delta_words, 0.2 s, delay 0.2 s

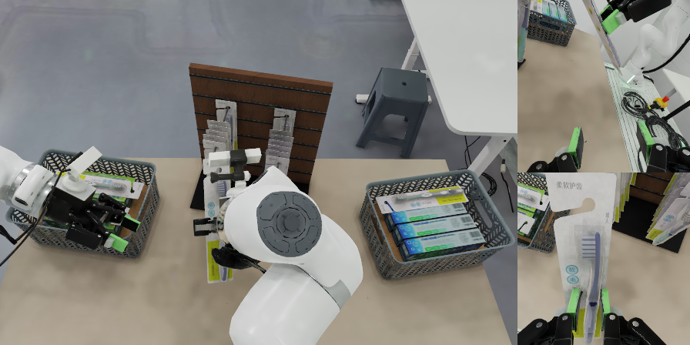R -43 651 354, -26 84 48, 96 18 21, 20. L -228 704 351, 88 37 -30, -7 -52 -85, 62. Camera 956, 3 81 59, 100 -3 0

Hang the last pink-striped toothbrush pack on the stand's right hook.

R left 35 down 54 away 46 tipaway 21 cw 16 tipright 8 close 20 L left 106 down 34 away 72 tipaway 19 cw 10 tipleft 26 open 1
